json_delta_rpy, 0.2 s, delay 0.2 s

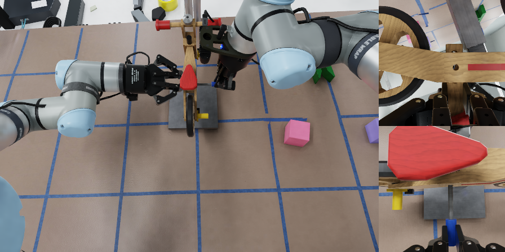R 573 -72 209, 6 25 -97, 100 -3 5, 12. L 567 13 228, 6 -97 -24, 94 -3 33, 20. Camera 179 -17 801, 41 4 -91, -2 -100 -6

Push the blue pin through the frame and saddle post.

{"right": {"position": {"x": -0.2, "y": 6.1, "z": 0.1}, "grip": 0.00}, "left": {"grip": 0.00}}
